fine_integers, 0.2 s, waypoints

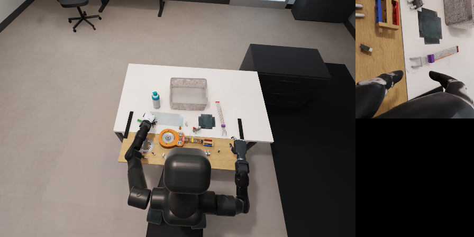R 428 -323 177, 62 33 -71, 77 -7 64, 35, tips -17 92 168, -16 149 178, -33 104 137, -39 104 115, -53 104 115. L 618 304 32, -1 12 -99, 93 -37 -6, 14, tips 42 112 146, 41 157 144, 50 116 106, 63 116 91, 86 113 82. Camera -88 29 1286, 52 3 -86, 8 -100 2
42824,-32333,17698,18579,19667,10523,3506,-1671,9159,16792,-1595,14919,17796,-3339,10440,13673,-3892,10423,11528,-5346,10394,11470,61767,30444,3191,-25139,-17031,-831,1395,4159,11214,14616,4072,15653,14434,4988,11632,10634,6259,11565,9112,8561,11332,8203

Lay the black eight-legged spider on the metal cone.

42811,-32367,17714,18576,19676,10492,4128,-1667,9206,16780,-1591,14824,17789,-3339,10440,13672,-3892,10423,11528,-5346,10394,11470,62145,29654,4285,-25247,-17116,-817,0,4160,11196,14624,4072,15653,14434,4988,11632,10633,6259,11565,9111,8558,11333,8197
